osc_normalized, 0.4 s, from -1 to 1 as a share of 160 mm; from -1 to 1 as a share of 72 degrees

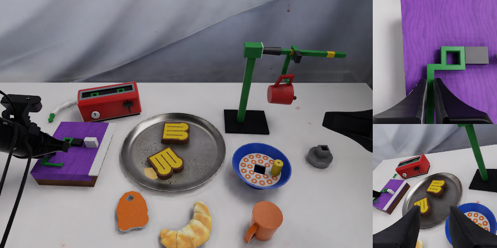R 279 -223 252, 72 60 -36, 41 -78 -48, 28. L 401 312 64, 50 -8 -86, -15 -99 0, 6. Camera 17 -5 497, 73 0 -68, -1 -100 -1

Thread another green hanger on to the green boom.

[0.111, 0.407, -0.062, 0.190, 0.403, 0.078, 0.43, 0.002, -0.039, 0.235, -0.010, 0.003, -0.008, 1.00]
